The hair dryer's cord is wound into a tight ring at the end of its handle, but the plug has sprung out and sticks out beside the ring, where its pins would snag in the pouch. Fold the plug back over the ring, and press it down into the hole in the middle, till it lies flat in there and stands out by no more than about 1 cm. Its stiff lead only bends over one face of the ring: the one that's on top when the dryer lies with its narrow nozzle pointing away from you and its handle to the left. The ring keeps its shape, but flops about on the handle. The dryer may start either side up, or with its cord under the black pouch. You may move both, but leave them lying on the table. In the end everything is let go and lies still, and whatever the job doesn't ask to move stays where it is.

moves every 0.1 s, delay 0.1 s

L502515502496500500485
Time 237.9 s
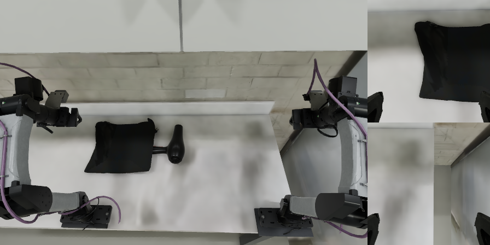C555 R602658359502588547600499497090 L384663365505587548600496498090

L503530504493500500485
L503539505491499500492
L503543507490499501484
L502542509490498501484
L502539509491498501491
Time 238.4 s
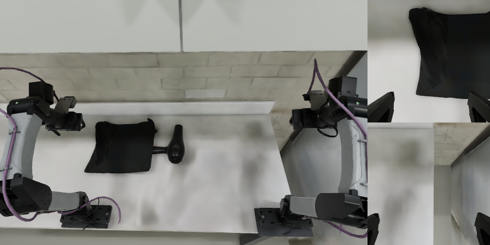C555 R602658359502588547600499497090 L386675365506592539600495497065

L502540508491498501485
L502542508491498502485
L502540507491498502492
L502542507490498502484
L502542507490498501484
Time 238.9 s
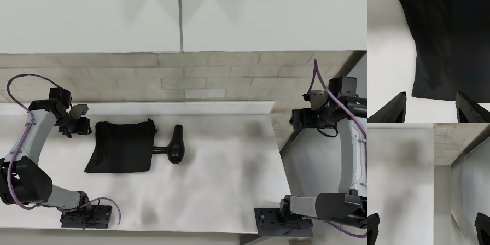C555 R602658359502588547600499497090 L388691368505596526600496498042

L502541506490498501491
L502542505490498501485
L502542505490498502485
L502539503490498502492
L501528501492498502500
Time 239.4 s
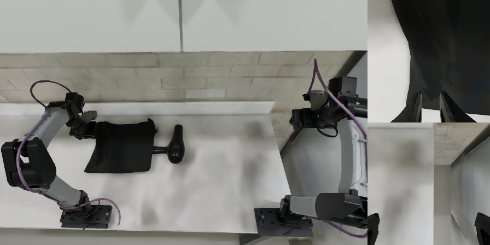C555 R602658359502588547600499497090 L390707370504599514600496499016

L500523500493498501484
L500520499494498501484
L501522498493499501500
L501521497493499501500
L501518495493499501500
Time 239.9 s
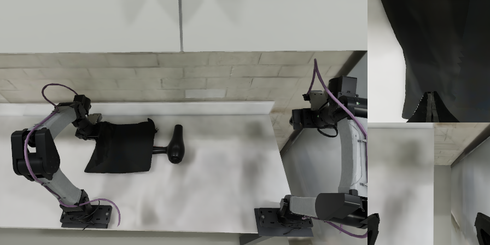C555 R602658359502588547600499497090 L390715373504600509600497500000

L500515494494499501500
L500514494494499501500
L500514494494499501500
L500514493493499501500
L500512493494499501500
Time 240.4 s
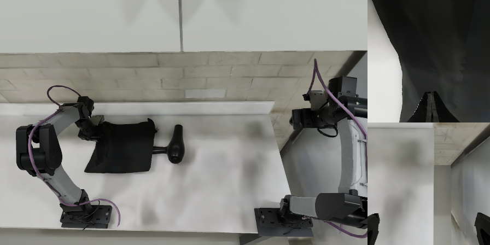C555 R602658359502588547600499497090 L391719373503600506600497500000

L500509493495499501500
L499506493496499501500
L499505493496499501500
L499505492495499501500
L499505491495499501500
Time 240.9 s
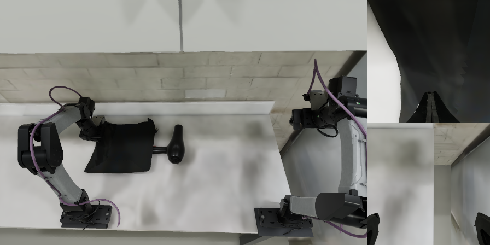C555 R602658359502588547600499497090 L391721374503600505600497500000

L499505491495499501500
L500504491495499501500
L500503492496499501500
L500502494497500501500
L500501496
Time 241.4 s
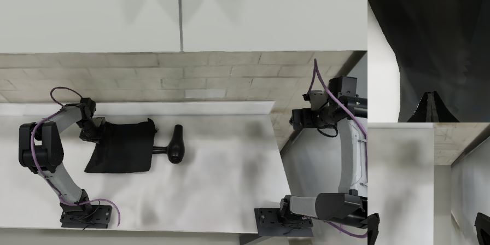C555 R602658359502588547600499497090 L391722372502600502600498501000

L500500498
hold
hold
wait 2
L500510501
L500518501
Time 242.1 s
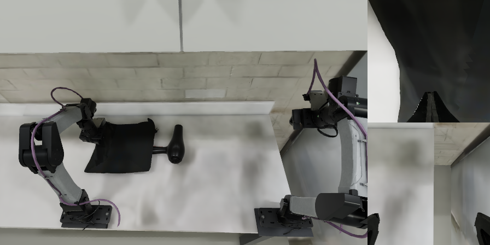C555 R602658359502588547600499497090 L391722371502600501600498501000

L500523501
L500521505
L500513508504500500500
L499510510504500500500
L499508509504500500500
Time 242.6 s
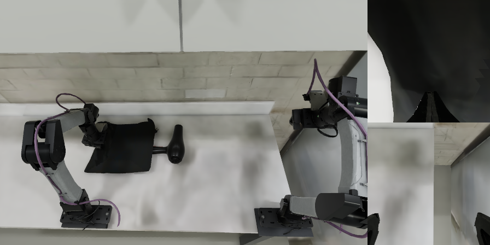C555 R602658359502588547600499497090 L391730369502600498600498501000

L500509508503500500500
L500510506
L500510506
L499510506
L499508506
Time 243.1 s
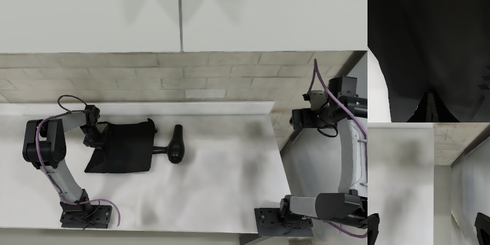C555 R602658359502588547600499497090 L391732370502600499600498500000

L499507505
L499507504
L499507504
L499507504
L500507504
L500507504
L499507504
L491505503
L483503502
L473503500
L462503499
L454503498
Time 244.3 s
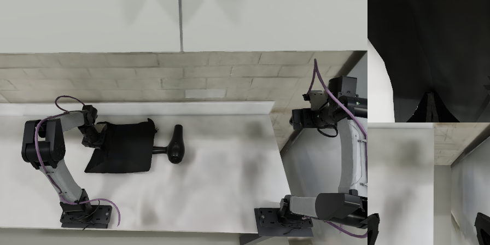C555 R602658359502588547600499497090 L389732370505600499600495501000

L449503496502501503500
L451503495501503503500
L455503496501504502500
L457503497501505501500
L457500500502505501500
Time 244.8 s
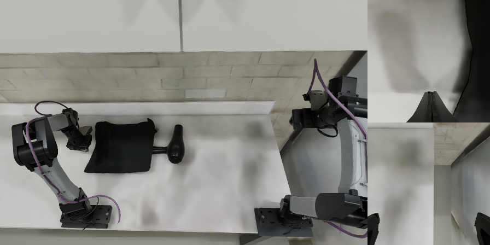C555 R602658359502588547600499497090 L371734367503600499600497505000

L459497504504505501500
L463495506504505501500
L469495505503505501500
L479496505503505501500
L483496504502504501500
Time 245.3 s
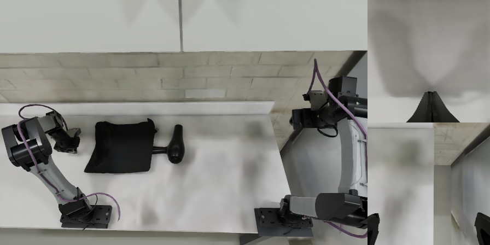C555 R602658359502588547600499497090 L357735366503600500600497504000

L485497504502503500500
L483497504502502500500
L483496504
L485496503502502500500
L486496504502502500500
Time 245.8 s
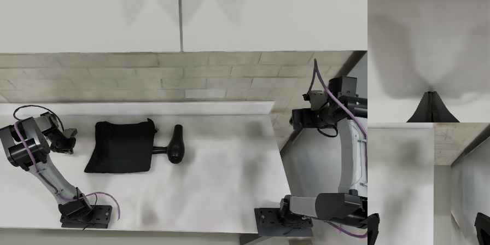C555 R602658359502588547600499497090 L352735365503600500600497503000

L487496504502502500500
L487496504
L490496504
L493496504
L495496504
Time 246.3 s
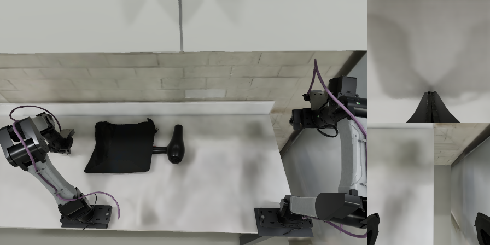C555 R602658359502588547600499497090 L349735365503600500600497502000

L495496505
L495496505
L495496505
L495497504
L497498502
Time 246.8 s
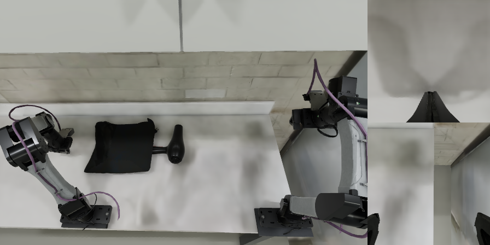C555 R602658359502588547600499497090 L348734366502600500600498501000

hold
hold
hold
L513482502
L525464503
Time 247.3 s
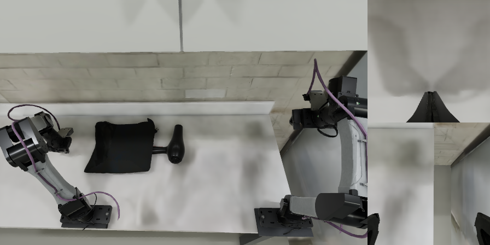C555 R602658359502588547600499497090 L348734366502600501600498501000

L540453504
L550446507
L551455504502498501500
L549469501501496500500
L545479498500495500500
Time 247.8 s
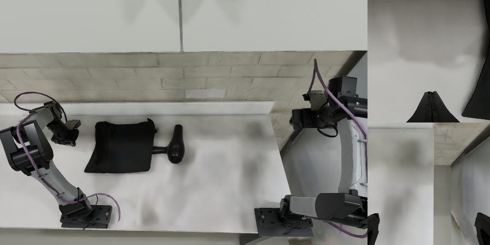C555 R602658359502588547600499497090 L363720369502600501600498496000

L544482498500494500500
L544482498500494500500
L545482498500495500500
L544481499501495500500
L544480501502494500500
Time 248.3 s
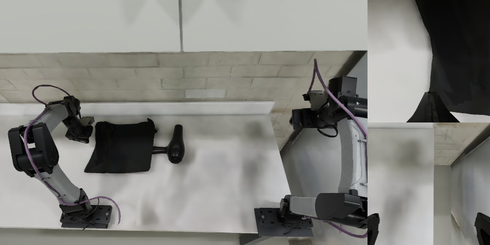C555 R602658359502588547600499497090 L381715369502600499600498496000

L543478503503494500500
L543479503503494500500
L544482503503494500500
L544484502503494500500
L544488502502494500500
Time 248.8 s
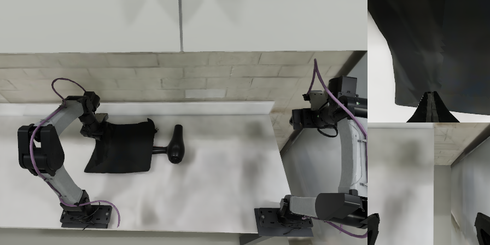C555 R602658359502588547600499497090 L398711371501600499600499496000

L544491502502494500500
L544495502501494500500
L544499502500494500500
L544501502499494500500
L543500502499495500500
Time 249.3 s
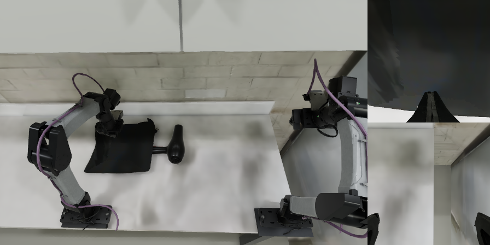C555 R602658359502588547600499497090 L417708372501600501600499496000

L544499502500495500500
L545499502500495500500
L544499501500495500500
L544500501499495500500
L543500501499495500500
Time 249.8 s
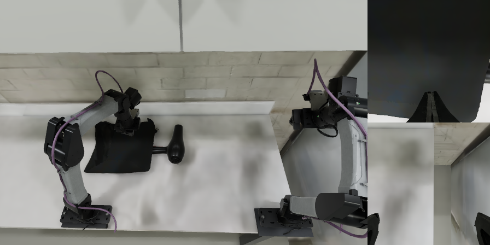C555 R602658359502588547600499497090 L435709374502600502600499496000

L540500500499495500500
L528500498499495501500
L523500497499495501500
L520500497499496501500
L519500499499496501500
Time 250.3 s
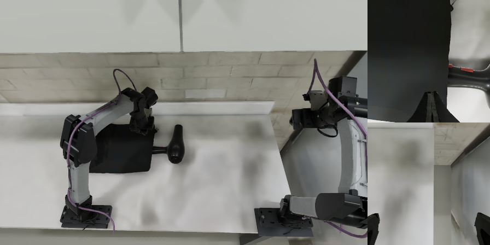C555 R602658359502588547600499497090 L449709375502600502600498498000

L517500498499497501500
L515500497499497501500
L512500496
L510501497
L510501497
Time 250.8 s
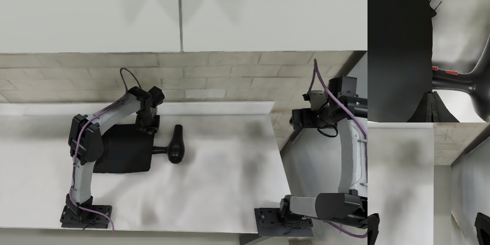C555 R602658359502588547600499497090 L455708376502600502600498499000

L510501497
L510501497
L507501496
L504501496
L502501496
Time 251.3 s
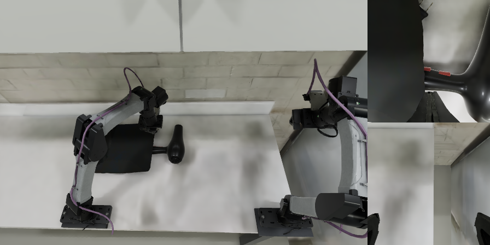C555 R602658359502588547600499497090 L458709376502600502600498500000

L502501497
L502501497
L502501498
L501501499
L501500500
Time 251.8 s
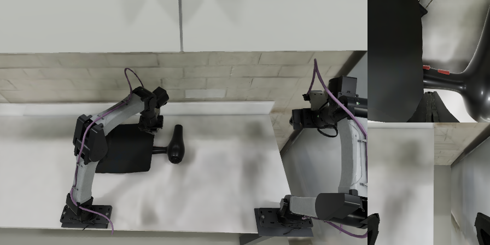C555 R602658359502588547600499497090 L459709376501600501600499501000

L500500500
hold
hold
hold
L502515500
L505529501
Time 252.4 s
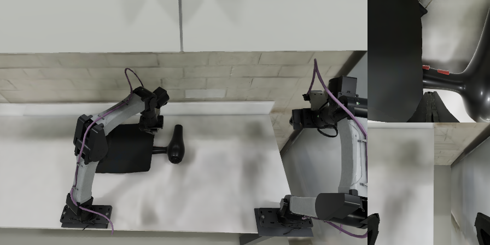C555 R602658359502588547600499497090 L459709376501600501600499501000

L506538501
L507544502
L506547505
L505534506
L500527506503500498500
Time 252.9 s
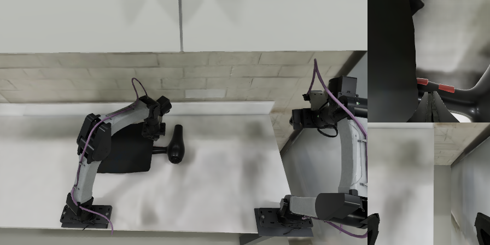C555 R602658359502588547600499497090 L460723374499600499600501501000

L495521506503500498500
L484516505
L476509505502501498500
L468502508503501498500
L463493508504501497500
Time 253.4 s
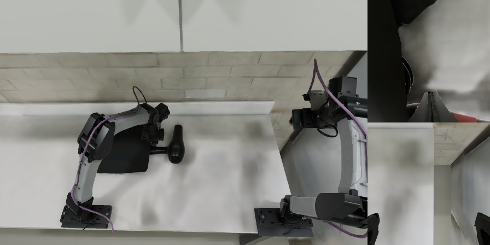C555 R602658359502588547600499497090 L455733374498600497600502502000

L463487508505502497500
L461487508505502498500
L461490507504502499500
L465492506504503499500
L472492505504504499500
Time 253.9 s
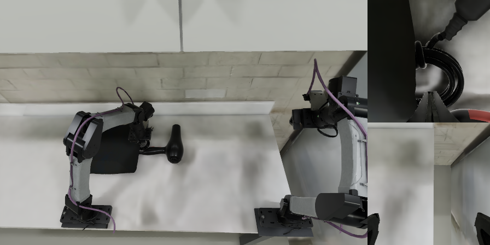C555 R602658359502588547600499497090 L441733374500600497600500504000

L483490506505504499500
L485491505505503499500
L485492503504503500500
L483492503503502500500
L481492503503502500500
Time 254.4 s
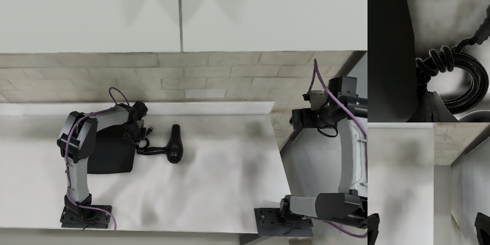C555 R602658359502588547600499497090 L436732375502600498600498502000

L481493502
L481494500
L482494500
L483494500
L486494501
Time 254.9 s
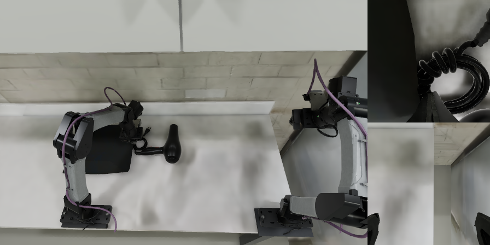C555 R602658359502588547600499497090 L432732376503600499600497501000

L488495501502501502500
L489495501502500502500
L490495500502500502500
L490495500502500502500
L491495501
L493496501
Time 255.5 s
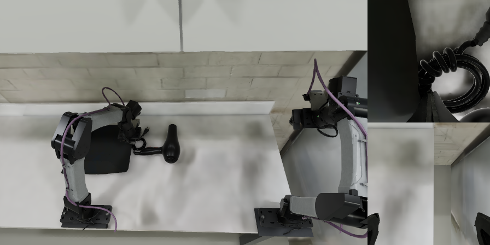C555 R602658359502588547600499497090 L430731376503600499600497501000

L497497501
L501498500
L504498500
L504498500
L504499500
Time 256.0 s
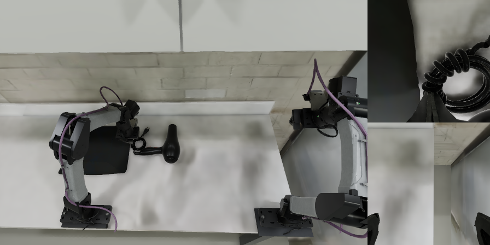C555 R602658359502588547600499497090 L428731376501600501600499501000

L503499500
L503499500
L503499500
L503499500
L502499500
hold
L506489506500504500540
L511478511500508501540
L518473519500514503540
L520478521499518504540
L518493517495520507540
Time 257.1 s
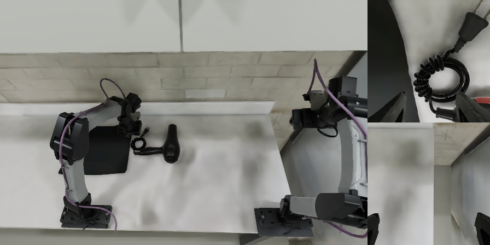C555 R602658359502588547600499497090 L433721382503600506600497493055

L511507511493519509525
L507512508492517510508
L501512503494512508500
L501509505495510507500
L500509505496509507500
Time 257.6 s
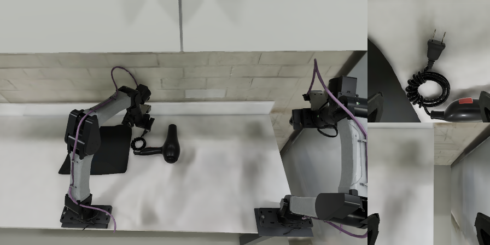C555 R602658359502588547600499497090 L439717388500600503596501474089

L502510508496508507500
L502513506496508506500
L501513504496507506500
L501513504496507506500
L501512505497507506500
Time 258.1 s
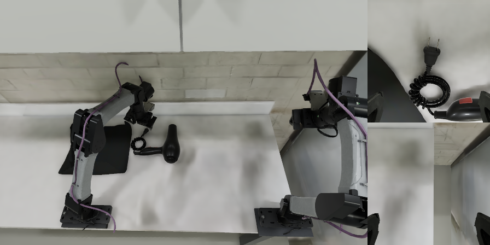C555 R602658359502588547600499497090 L441716391497600503594503465089

L501513505497506505500
L499515502497504505500
L497515501497503505500
L497515501497502504500
L497515501497501504500
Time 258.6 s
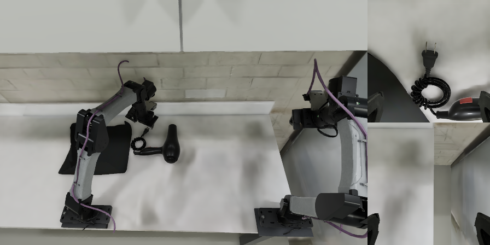C555 R602658359502588547600499497090 L442715392496600503592505460089

L497515502498501504500
L497516501498501504500
L498514501498500503500
L499509501
L500503502
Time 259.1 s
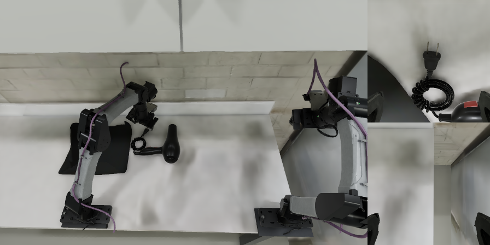C555 R602658359502588547600499497090 L442719392493600500591507459089

L501499502
L501498502
L501499501
hold
hold
L502511505501500500464
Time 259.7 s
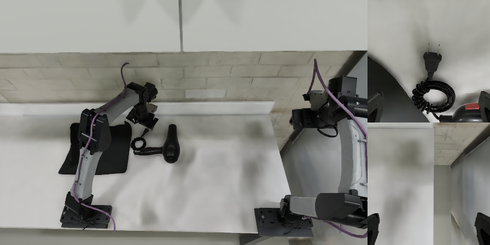C555 R602658359502588547600499497090 L442719392492600500591507459089

L503520507500499500464
L502524507500499500480
L501527506499499500490
L501523505500499500491
L500520503500499500495
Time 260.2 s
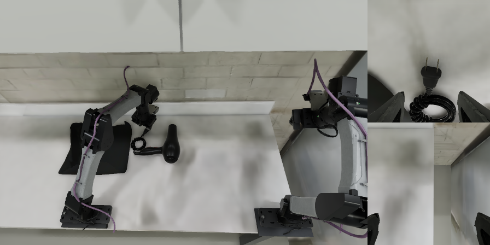C555 R602658359502588547600499497090 L443725395493600501591507459047

L499520500
L497519499
L497518498
L496518497
L496518497
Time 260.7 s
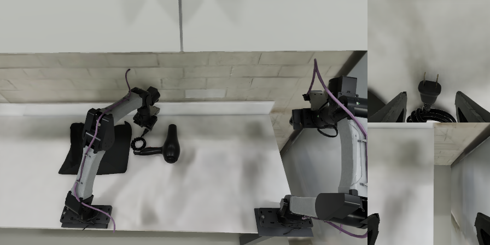C555 R602658359502588547600499497090 L444729396494600502591507460045

L496518496
L497514497
L497511496
L497509497
L496508496
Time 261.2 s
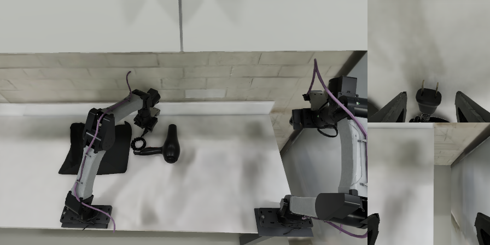C555 R602658359502588547600499497090 L444732396494600503591507460045

L496508496497499501500
L496508496497499501500
L497507495
L497505496
L498502497
hold
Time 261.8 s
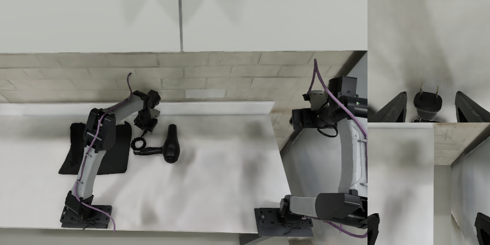C555 R602658359502588547600499497090 L443734395493600501591507459045

hold
hold
L499499500500499500460
L499499500500499500460
L499499500500499500477
L499499500500500500479
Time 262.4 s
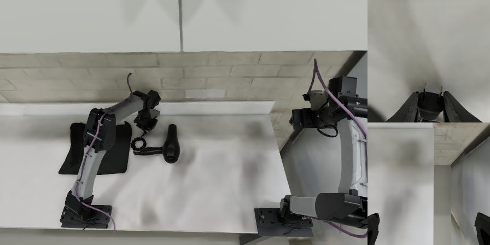C555 R602658359502588547600499497090 L443734395493600501591507460022

L499499500500500500479
L500499500500500500479
L501496502506500497490
L501494503512500494490
L502491505518500492490
L504488509521500490490
L507486514524501489490
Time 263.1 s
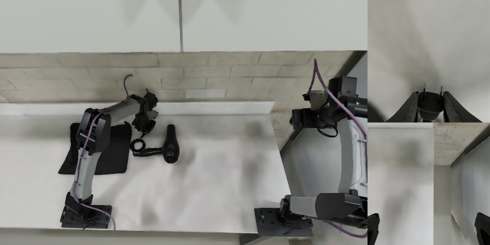C555 R602658359502588547600499497090 L442734393497600509592506461022

L507485515526501489490
L507483514526501489490
L507482514527501489490
L507482513527500489490
L506481512527500490490
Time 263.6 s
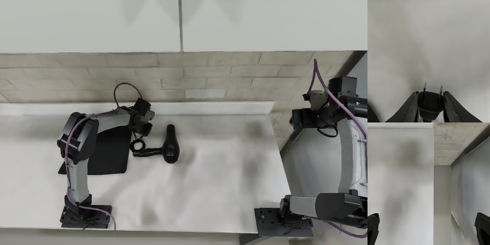C555 R602658359502588547600499497090 L442732393510594533593504463022

L506480511527500490490
L505480509527500490490
L504481507527501490490
L503481506527501490490
L503482504527501490490
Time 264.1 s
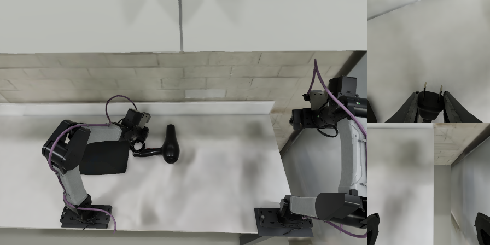C555 R602658359502588547600499497090 L442730393521580557593502464022

L503483503527500491490
L502484502526500491490
L501485502526500491490
L501486501526501491490
L501487500526501491490
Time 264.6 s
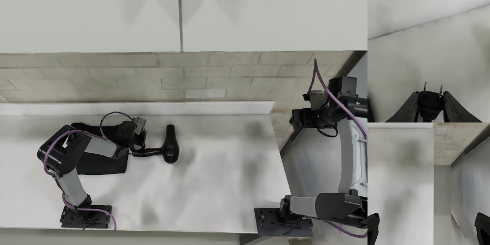C555 R602658359502588547600499497090 L442728393529558576594499465022

L502488502520500494490
L502489503513500497490
L502491503508500500490
L503492503506501501490
L503492503505501501490
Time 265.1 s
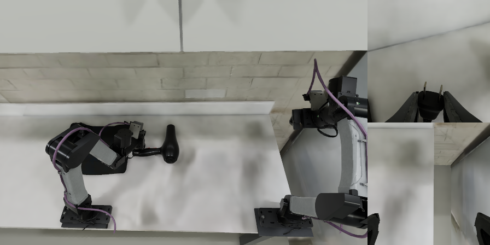C555 R602658359502588547600499497090 L441727393532543584594498465022

L503492503505501501490
L502492503505501501490
L501492503504500500490
L501493503504500500490
L501493502503500499490
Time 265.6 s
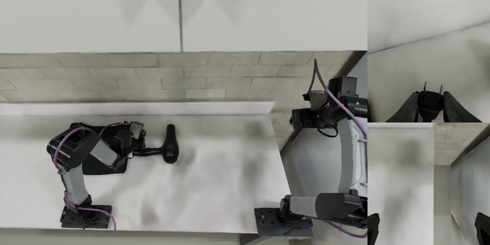C555 R602658359502588547600499497090 L442726393533542585593500464022

L501493502
L501494502
L501494502
L501495502
L501496502
